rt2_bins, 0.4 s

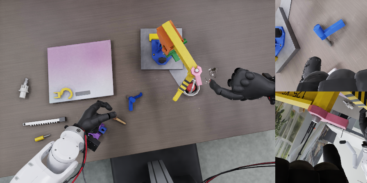R 397 -202 314, -5 68 -74, -46 -67 -58, 46, tips 0 -112 200, 7 -174 196, -3 -123 118, 10 -123 107, 23 -120 99. L 365 145 145, 14 -97 -22, 41 25 -88, 47, tips -33 111 200, -28 169 199, -27 122 116, -12 121 111, 6 120 104. Camera 347 50 1167, 8 -1 -100, -16 -99 0

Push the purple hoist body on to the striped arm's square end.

0 127 123 127 147 141 110 124 128 128 128 128 128 128 128 128 128 128 128 128 128 128 128 112 159 112 140 118 134 116 128 128 128 128 128 128 128 128 128 128 128 128 128 128 128
